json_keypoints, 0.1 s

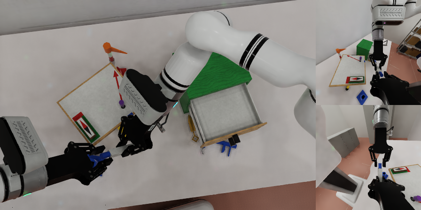R 279 64 226, -38 61 -70, 92 36 -18, 15. L 267 110 262, 14 -71 -69, -91 -36 19, 25. Camera 171 13 935, 25 -6 -97, -23 -97 0
{"right": {"points": [324.0, -9.1, 309.5, 262.8, 57.6, 228.8, 294.6, 70.2, 222.6]}, "left": {"points": [250.4, 194.8, 345.1, 246.7, 101.4, 266.6, 287.9, 117.7, 258.2]}}

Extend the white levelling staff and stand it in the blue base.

{"right": {"points": [323.9, -8.8, 309.8, 269.5, 60.5, 227.7, 287.8, 67.7, 224.1]}, "left": {"points": [251.7, 191.4, 342.2, 248.1, 98.1, 263.5, 289.3, 114.4, 255.2]}}
